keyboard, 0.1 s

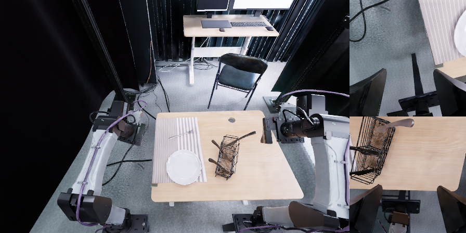R 407 567 319, -2 87 50, 100 1 3, 87. L -214 646 364, 13 90 40, 95 0 -30, 73. Camera 878, -2 78 62, 100 2 0

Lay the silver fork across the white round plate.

L> d19 f15 w14 i1 e6 l1 x12
